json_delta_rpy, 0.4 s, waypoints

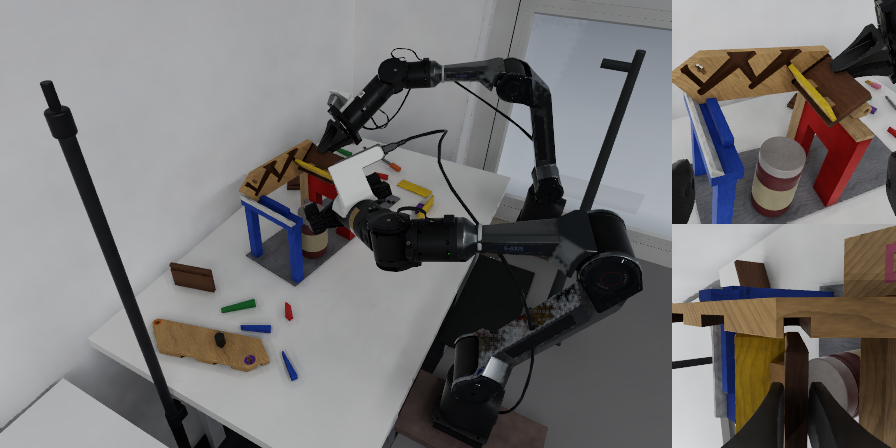R 457 -21 231, 39 69 -61, -11 -62 -78, 10. L 308 201 295, 75 -59 -29, -55 -81 21, 88. Camera -27 787 775, 38 -68 -63, -87 -49 0

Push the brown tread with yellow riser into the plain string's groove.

{"right": {"position": {"x": 2.4, "y": -2.8, "z": -0.3}, "rotation": {"roll": 0.0, "pitch": -0.2, "yaw": -0.2}, "grip": 0.00}, "left": {"position": {"x": 0.3, "y": -0.2, "z": -0.1}, "rotation": {"roll": -0.2, "pitch": 0.0, "yaw": -0.1}, "grip": 1.00}}
